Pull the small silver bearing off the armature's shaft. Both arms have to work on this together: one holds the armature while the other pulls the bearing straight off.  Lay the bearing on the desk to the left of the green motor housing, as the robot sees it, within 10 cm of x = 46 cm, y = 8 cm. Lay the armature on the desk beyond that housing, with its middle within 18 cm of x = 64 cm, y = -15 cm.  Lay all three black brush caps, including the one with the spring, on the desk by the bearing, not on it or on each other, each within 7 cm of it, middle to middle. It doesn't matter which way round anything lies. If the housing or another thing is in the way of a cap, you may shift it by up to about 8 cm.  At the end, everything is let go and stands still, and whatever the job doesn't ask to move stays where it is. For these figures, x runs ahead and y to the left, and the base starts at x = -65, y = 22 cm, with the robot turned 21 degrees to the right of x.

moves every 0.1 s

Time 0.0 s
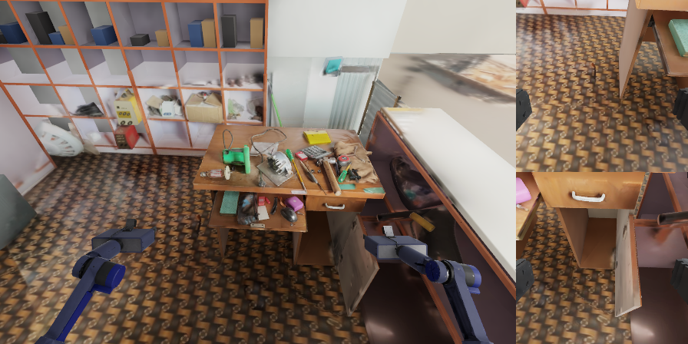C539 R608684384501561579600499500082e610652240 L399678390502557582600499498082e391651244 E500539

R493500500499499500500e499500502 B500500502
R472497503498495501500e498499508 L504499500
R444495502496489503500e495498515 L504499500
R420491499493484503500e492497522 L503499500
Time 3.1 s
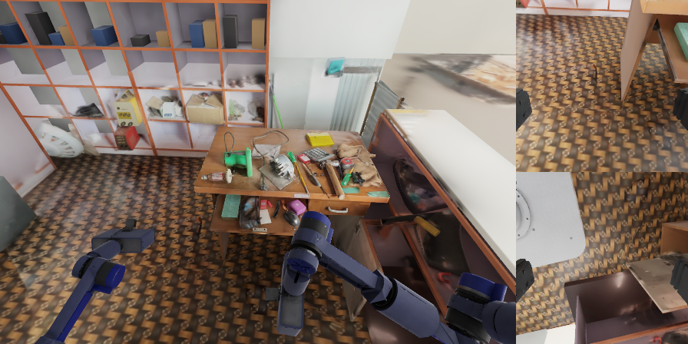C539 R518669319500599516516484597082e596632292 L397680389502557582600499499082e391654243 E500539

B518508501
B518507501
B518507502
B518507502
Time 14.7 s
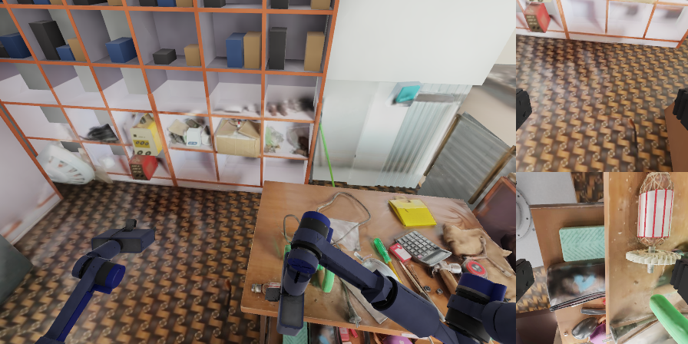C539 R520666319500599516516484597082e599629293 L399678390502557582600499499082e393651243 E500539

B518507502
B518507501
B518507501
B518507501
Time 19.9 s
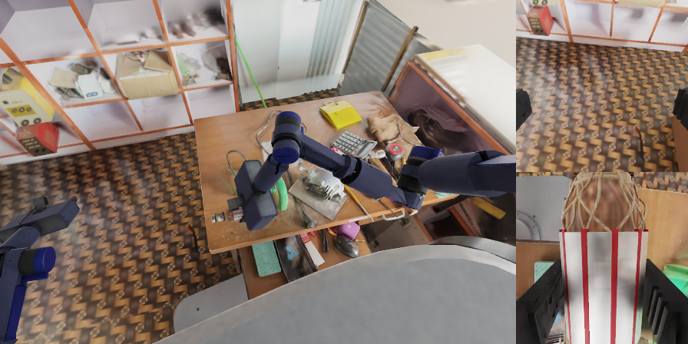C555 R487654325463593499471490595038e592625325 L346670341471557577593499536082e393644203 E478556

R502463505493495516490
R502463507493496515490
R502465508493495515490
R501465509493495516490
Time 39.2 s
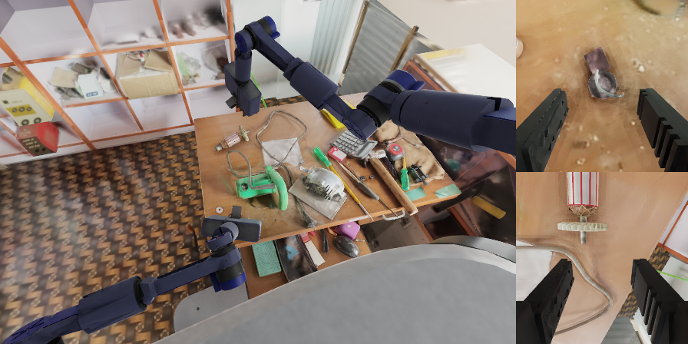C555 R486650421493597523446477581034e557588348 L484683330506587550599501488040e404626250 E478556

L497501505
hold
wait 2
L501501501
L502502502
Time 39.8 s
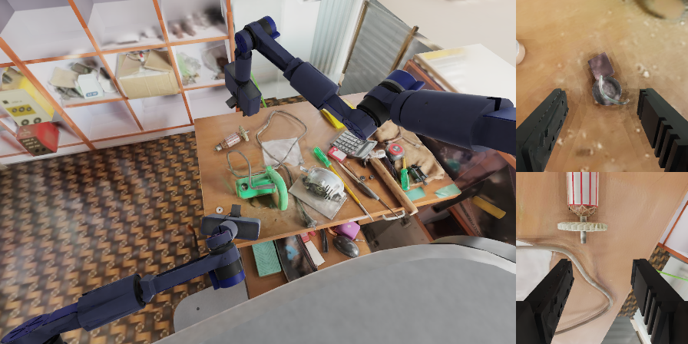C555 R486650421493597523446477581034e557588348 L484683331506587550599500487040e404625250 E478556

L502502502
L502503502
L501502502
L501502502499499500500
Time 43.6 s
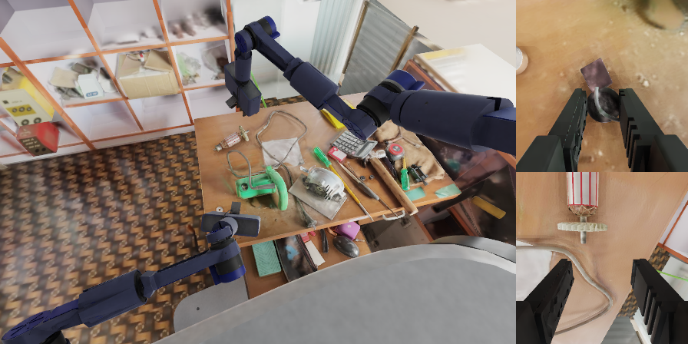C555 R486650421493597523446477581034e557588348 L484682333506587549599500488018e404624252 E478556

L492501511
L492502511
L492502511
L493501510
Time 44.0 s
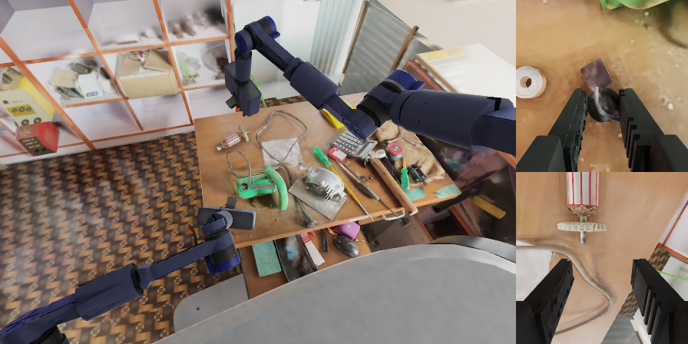C555 R486650421493597523446477581034e557588348 L480683338506587549599500488018e403623253 E478556

L496504506
L499508502
L500507500
L500505499
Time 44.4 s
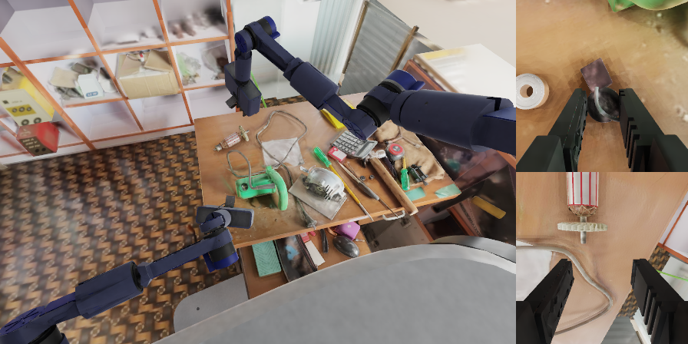C555 R486650421493597523446477581034e557588348 L479685339506587549599500488018e403623253 E478556

L501502499500501500514
L501500500500501500514
L500500500500500500509
hold
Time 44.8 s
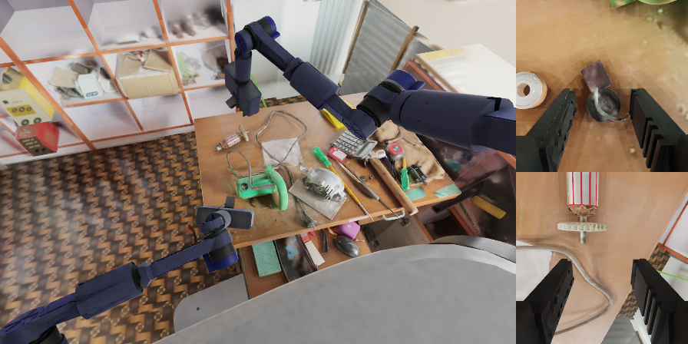C555 R486650421493597523446477581034e557588348 L479686339506587549599500488031e402623253 E478556

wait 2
L499493497
L499486494
L494480493
L487475493
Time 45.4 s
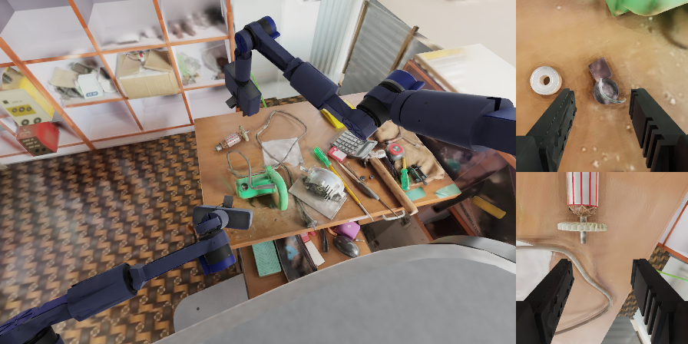C555 R486650421493597523446477581034e557588348 L478679336506587549599500487031e400623253 E478556

L491485497
L498497500
hold
hold
L485498503500499500500e491502496
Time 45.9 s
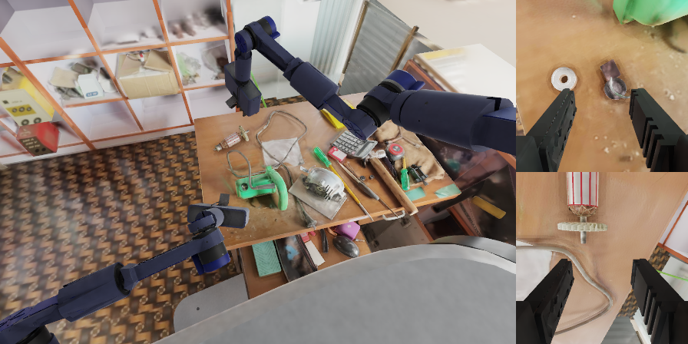C555 R486650421493597523446477581034e557588348 L475676336506587549599500488031e396623252 E478556

L446491511501495499500e468507485
L403481517503491498500e446509471
L377473516505489499500e436507461
L380470510506489501500e443503461
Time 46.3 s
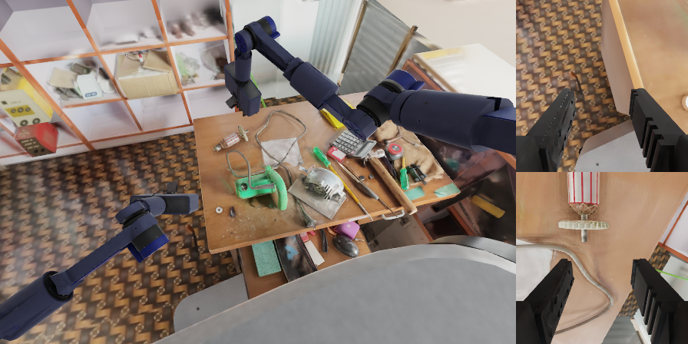C555 R486650421493597523446477581034e557588348 L433666343501584555600499500031e377626241 E478556

L418478504505492502500e464500473
L467492500502496501500e486499489
L494500499
hold
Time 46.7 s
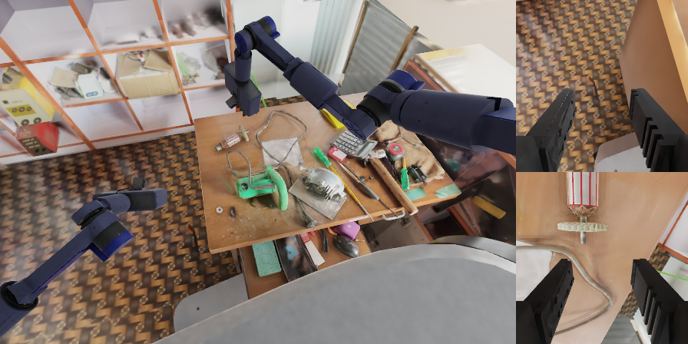C555 R486650421493597523446477581034e558588348 L418662344496582557600501506031e368626235 E478556

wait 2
R504500503e504500502
R516500513503500500500e517501506
R531500523506500500500e535503511
R547503528508499500500e552502514
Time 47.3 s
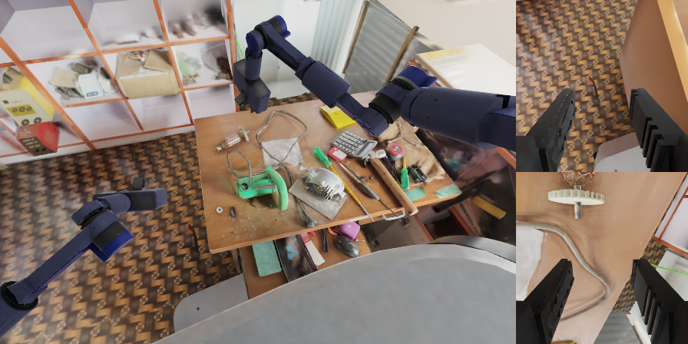C555 R495650428493595529445472579034e568588351 L418662344496582557600501506031e368626235 E478556

R561508526508498499500e568500514
R574515517506497497500e578495511
R584523502503496496500e587490505
R593533484499496496500e592485497
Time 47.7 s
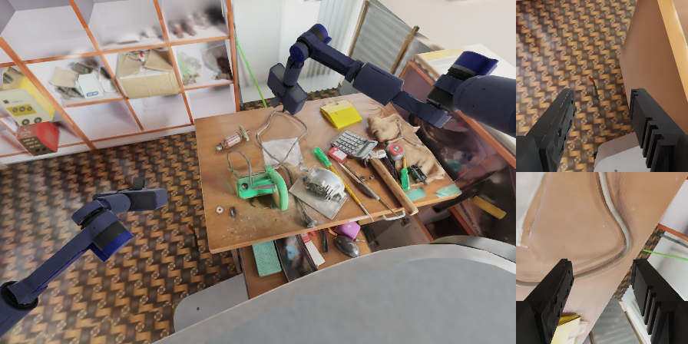C555 R527657432494593535440468573034e602585354 L418662344496582557600501506031e368626235 E478556

R601541465494497495500e593479489
R605544445490499495500e589474480
R604543429487501497500e583470473
R598537420484504498500e573469469
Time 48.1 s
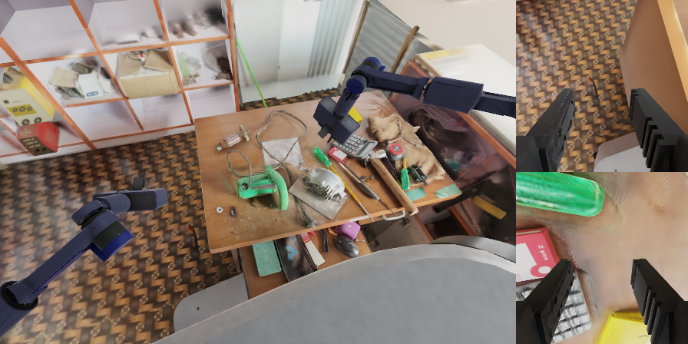C555 R570675406498598520438483577034e638574345 L418662344496582557600501506031e368626236 E478556

R586528418484507498500e559470468
R570520424486507498500e546473470
R550512440489506499500e533480476
R529505464494504500500e519488485
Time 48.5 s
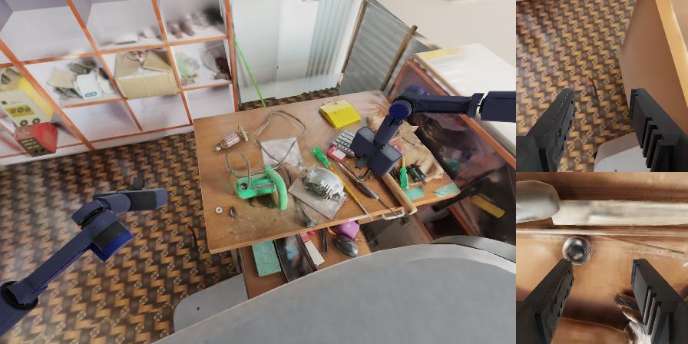C555 R596683377501600501445499583034e656564334 L418662344496582557600501506031e368626235 E478556

R511502487e507495494
R502501498
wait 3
R500501500
R500503499
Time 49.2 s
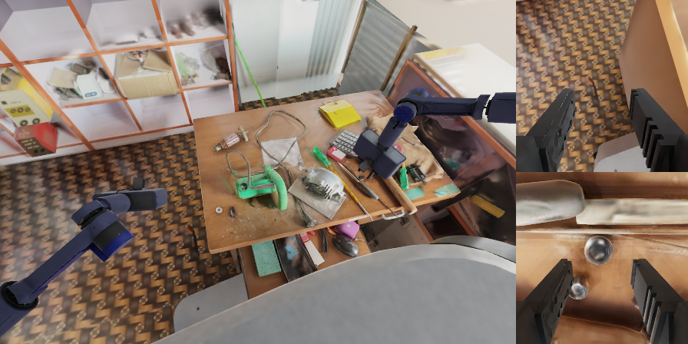C555 R597683375500600500445500584034e657563333 L418662344496582557600501506031e368626235 E478556

R500504499
R500504499
R500502499
R500503499
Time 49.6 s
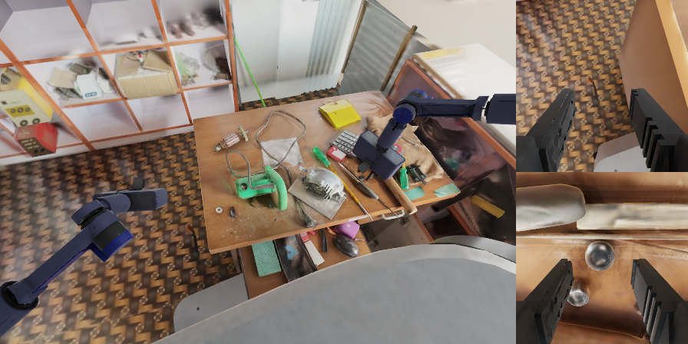C555 R596684374500600500446500584034e657564333 L418662344496582557600501506031e368626235 E478556

R500504500
R500504499
R500504499
R500503500
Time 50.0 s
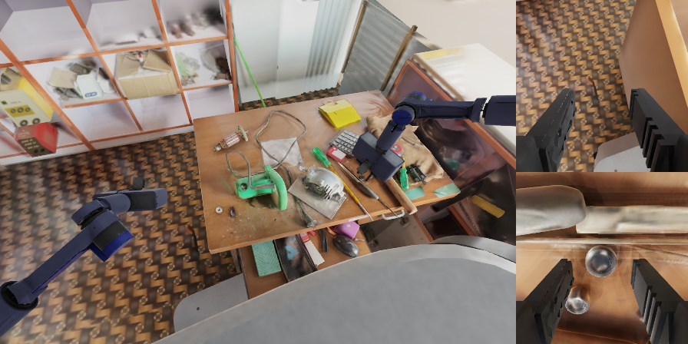C555 R596686374500600500446500584034e657564333 L418662344496582557600501506031e368626235 E478556

R500502500
R500502500
R500503500
R500503499
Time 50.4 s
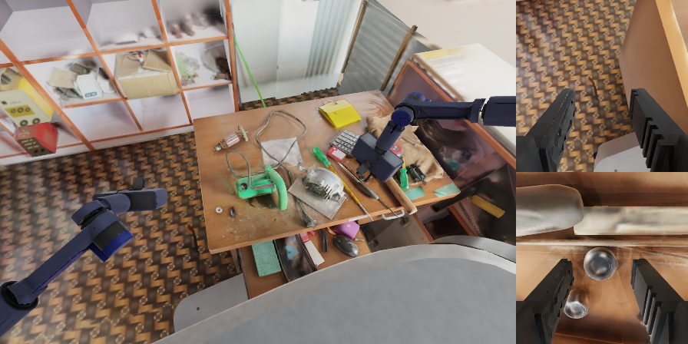C555 R596687374500600500446500584034e656565334 L418662344496582557600501506031e368626235 E478556

R500503499
R500503500
R500503500
R500502500
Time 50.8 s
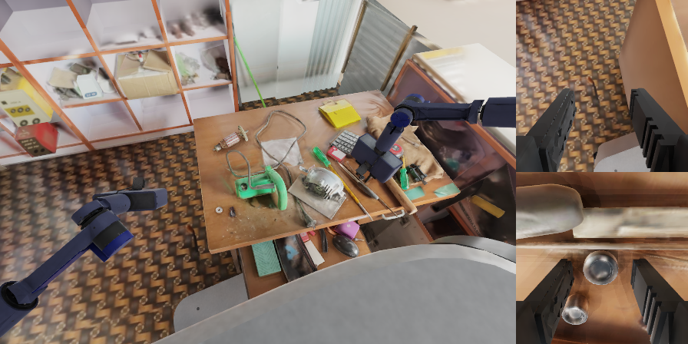C555 R596688374500600500446500584034e656565334 L418662344496582557600501506031e368626235 E478556

R500502500
R500503500
R501503500
R500500500
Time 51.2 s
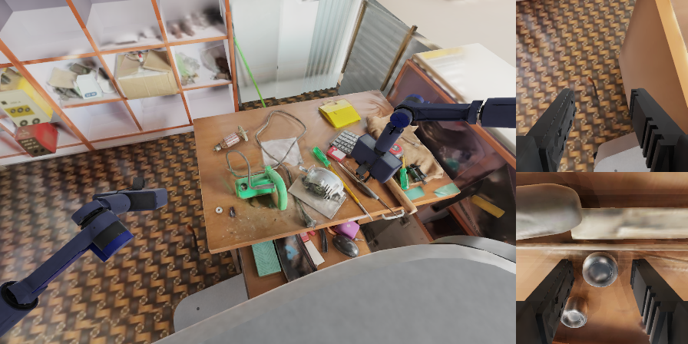C555 R596688374500600500446500584034e656566334 L418662344496582557600501506031e368626235 E478556

hold
hold
R501499499
R501498499
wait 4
R500500500
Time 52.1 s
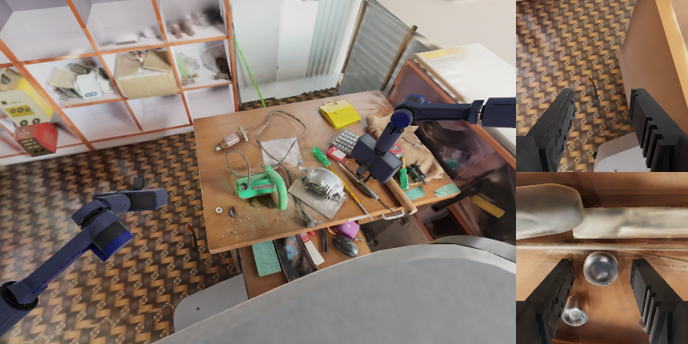C555 R596688374500600500446500584034e656565334 L418662344496582557600501506031e368626235 E478556

R500499500500500500467
R500500500500500500467
R500500500500500500481
R500500500500500500483
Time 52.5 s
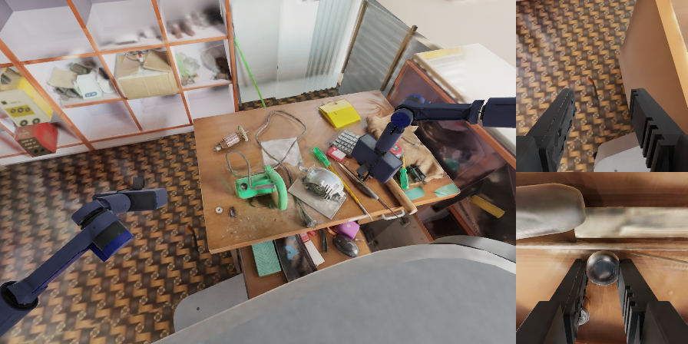C555 R596688374500600500446500584018e657565333 L418662344496582557600501506031e368626235 E478556

R499500500500500500483
R500500500500500500483
R500480501
R500460500
R490453509500503500490
R480452516500507500490
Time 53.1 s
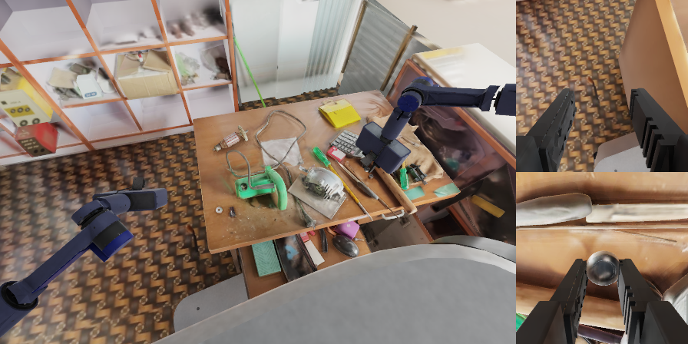C555 R595672375501600499449501586018e658560333 L418662344496582557600501506031e368626235 E478556

R476452518500508500490
R476452518500507500490
R475451518500507501490
R475452517500507501490
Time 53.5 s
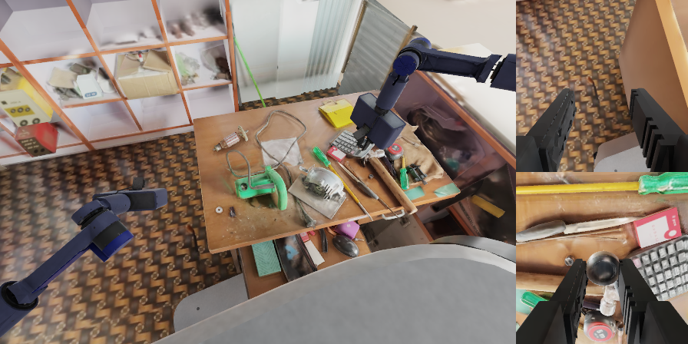C555 R584651383500600499459501591018e654556337 L418662344496582557600501506031e368626235 E478556

R486473510501503500490
R496493503
hold
hold
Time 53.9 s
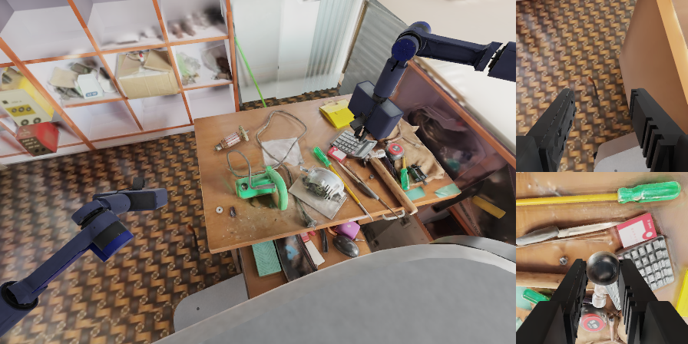C555 R581646385499600500461500592018e652555339 L418662344496582557600501506031e368626236 E478556

hold
R496500502e496502503
R483500506e487505511
R467498511501500499490e474508520
R451496514502499499490e462511527
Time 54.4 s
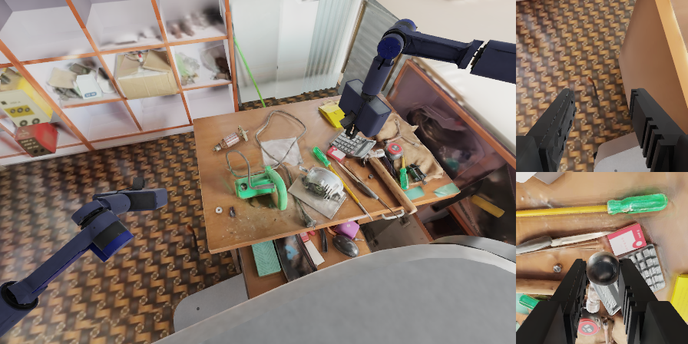C555 R572646388501600501461500592018e644558345 L418662344496582557600501506031e368626235 E478556

R435495514502498500490e450514530
R423493511502498500490e439515531
R414490505e430515528
R407488496501499501490e424515523
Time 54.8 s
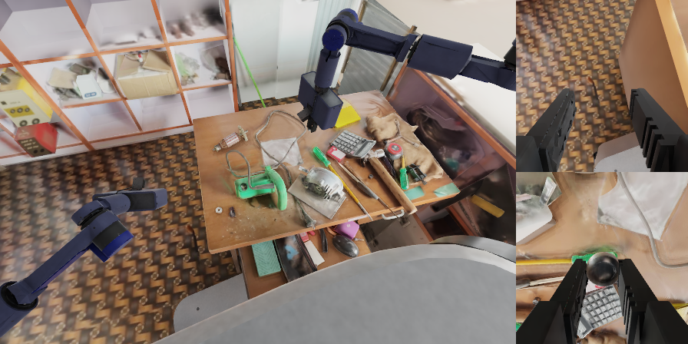C555 R538642392501600503460497592018e617564357 L418662344496582557600501506031e368626235 E478556

R404487487e420514516
R406485477e419512509
R412485469e423509501
R421485465500500501490e429506495
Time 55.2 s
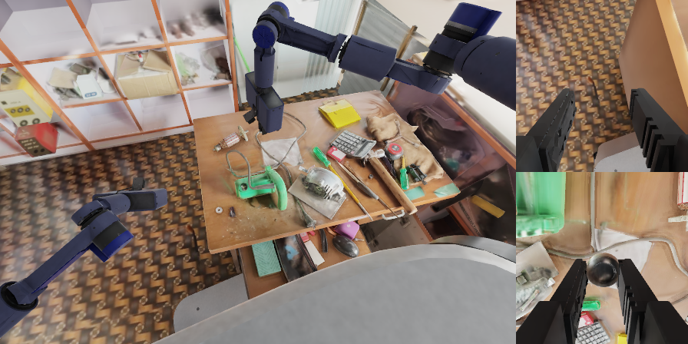C555 R500635382500600504460497592018e585568360 L418662343496582557600501506031e368626235 E478556

R432486464e438504491
R446488466499500501490e449503489
R461490472e462502490
R477494483499500500490e477501493
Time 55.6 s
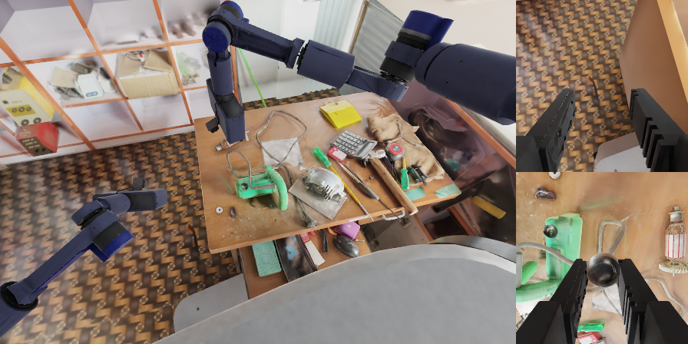C555 R479631370499600503461497592018e565569356 L418662343496582557600501506031e368626235 E478556

R491498493e490500497
hold
hold
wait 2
R494516498e494508496
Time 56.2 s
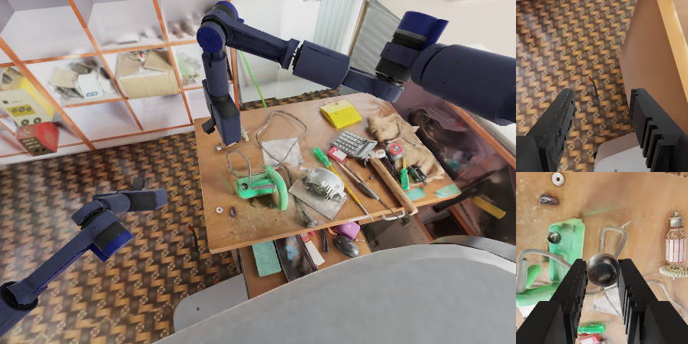C555 R477631369499600503461497592018e562572354 L418662344496582557600501506031e368626235 E478556

R477556490498501500490e480528485
R464597477497501500490e466548471
R464616462e462555460
R473605455498498499490e468548459
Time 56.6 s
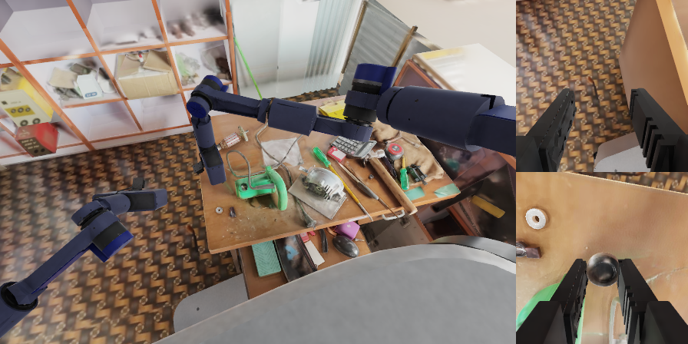C555 R464672358500600500462500593018e550588344 L418662343496582557600501506031e368626235 E478556

R485568465e479531470
R495526484e493512488
R499504496
hold
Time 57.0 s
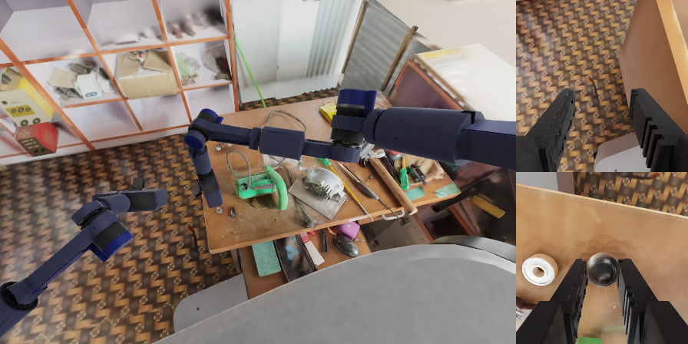C555 R462684351500600499461501592018e545595337 L418662343496582557600500506031e369626235 E478556

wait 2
R500505502
R501510505
R501508503
R500504500
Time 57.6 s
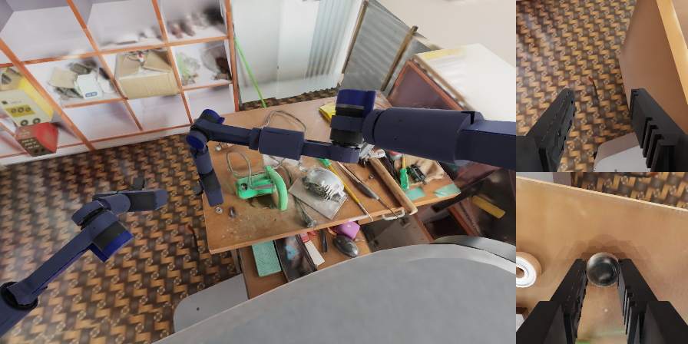C555 R462686353500600499461501592018e545595337 L418662343496582557600500506031e369626235 E478556

R500502500500500500515
R500501500500500500515
R500500500500500500509
hold
